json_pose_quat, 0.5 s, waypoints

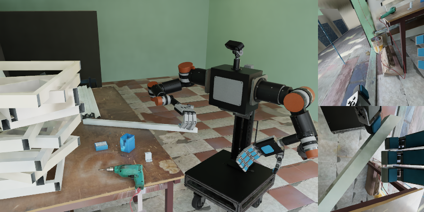R 413 -122 41, 15 -1 -99, -79 -60 -12, 12, tips -99 -67 135, -92 -101 129, -58 -101 111, -32 -116 106. L 450 455 -2, 87 30 -39, 29 -95 -9, 145, tips -104 36 147, -157 205 127, -127 222 126, -95 235 127. Base. Head -22 36. Camera 1803 1015 856, -65 -68 -34, -72 70 0
{"right": {"position": [0.413, -0.122, 0.041], "rotation": [0.030, -0.893, 0.444, -0.070], "gripper": 0.012, "thumb": [-0.099, -0.067, 0.135], "index": [-0.092, -0.101, 0.129], "middle": [-0.058, -0.101, 0.111], "ring": [-0.032, -0.116, 0.106]}, "left": {"position": [0.450, 0.455, -0.002], "rotation": [0.120, -0.828, -0.099, -0.539], "gripper": 0.145, "thumb": [-0.104, 0.036, 0.147], "index": [-0.157, 0.205, 0.127], "middle": [-0.127, 0.222, 0.126], "ring": [-0.095, 0.235, 0.127]}, "base": [0.000, 0.000, 0.000], "head": [-0.384, 0.628]}

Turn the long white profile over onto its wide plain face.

{"right": {"position": [0.413, -0.120, 0.038], "rotation": [-0.052, -0.889, 0.455, -0.022], "gripper": 0.010}, "left": {"position": [0.451, 0.455, -0.001], "rotation": [0.120, -0.826, -0.098, -0.541], "gripper": 0.144, "thumb": [-0.104, 0.035, 0.147]}, "base": [0.000, 0.000, 0.003], "head": [-0.382, 0.627]}
